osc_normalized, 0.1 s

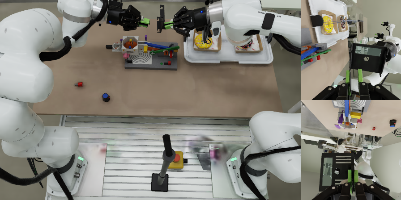R 481 -33 287, 4 93 -38, -99 -2 -16, 7. L 510 60 269, -2 -96 -27, 0 -27 96, 18. Camera -208 25 1051, 42 1 -91, 2 -100 0

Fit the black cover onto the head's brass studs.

[0.016, 0.041, -0.031, -0.067, -0.089, 0.015, 1.00, -0.025, 0.077, -0.001, 0.050, 0.009, 0.002, 0.60]
